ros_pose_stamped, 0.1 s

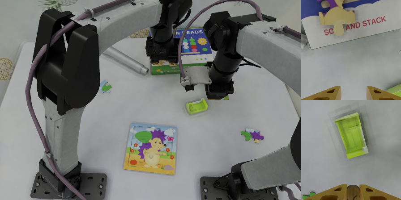R 258 -165 109, 5 1 -100, 100 2 5, 10. L 364 -31 116, 15 -12 -98, -10 -99 10, 23. Camera -77 -8 635, 50 3 -87, 4 -100 -2
right_pose: {position: {x: 0.2584, y: -0.1649, z: 0.1089}, orientation: {x: 0.698, y: 0.716, z: 0.021, w: 0.012}}
right_gripper: {position: 0.0103}
left_pose: {position: {x: 0.3643, y: -0.0309, z: 0.1161}, orientation: {x: 0.994, y: -0.048, z: 0.080, w: 0.054}}
left_gripper: {position: 0.0228}

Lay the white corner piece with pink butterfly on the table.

right_pose: {position: {x: 0.2857, y: -0.1896, z: 0.0992}, orientation: {x: 0.678, y: 0.734, z: 0.030, w: 0.020}}
right_gripper: {position: 0.0039}
left_pose: {position: {x: 0.3199, y: -0.0339, z: 0.1262}, orientation: {x: 0.994, y: -0.039, z: 0.084, w: 0.054}}
left_gripper: {position: 0.0244}
